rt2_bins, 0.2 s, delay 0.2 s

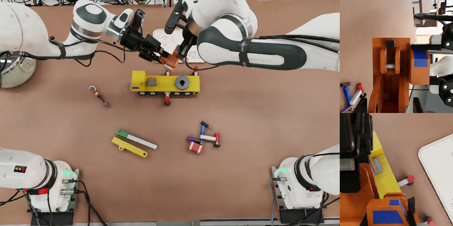R 435 -29 309, 14 30 -94, 91 -41 1, 43. L 418 37 290, -38 -86 -34, -14 -31 94, 56. Camera -86 10 1033, 35 1 -94, -1 -100 -1

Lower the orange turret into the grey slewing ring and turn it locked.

0 128 128 128 128 128 128 245 128 128 128 128 128 129 217
